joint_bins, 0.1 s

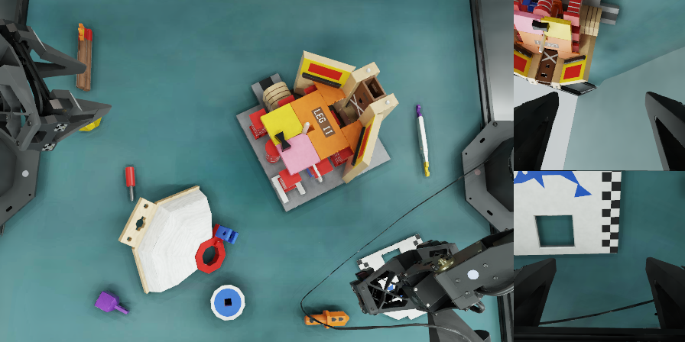R joints 35 -2 35 -4 54 -77, -168 -209 71, 1 4 -100, -38 92 3, 67. L joints -1 -43 36 18 61 138, 47 206 280, 23 -58 -78, 83 54 -15, 62. Camera -158 14 784, 21 -3 -98, 0 -100 3

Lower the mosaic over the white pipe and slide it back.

128 128 128 128 128 128 240 128 128 128 128 128 128 217
